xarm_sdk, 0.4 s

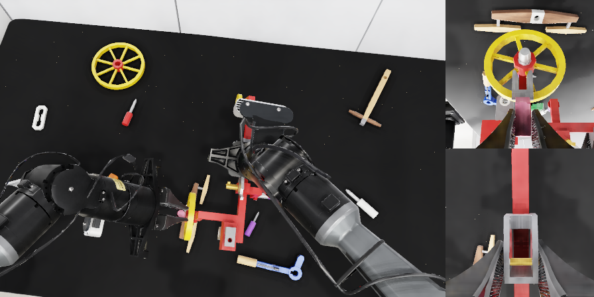R 347 -28 136, 39 16 -91, 0 -98 -18, 23. L 241 78 138, 9 -59 -80, 99 -2 13, 12. Camera 103 -8 800, 36 3 -93, 9 -100 0
right.set_servo_cartesian([347.1, -27.6, 135.8, -168.9, -22.4, -4.3])
right.set_gripper_position(195)
left.set_servo_cartesian([240.9, 77.8, 138.1, 170.9, 35.5, 83.4])
left.set_gripper_position(98)

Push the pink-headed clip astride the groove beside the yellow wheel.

right.set_servo_cartesian([347.0, -27.6, 135.7, -169.0, -22.4, -4.3])
right.set_gripper_position(0)
left.set_servo_cartesian([242.4, 77.8, 131.4, 170.8, 36.0, 83.9])
left.set_gripper_position(0)
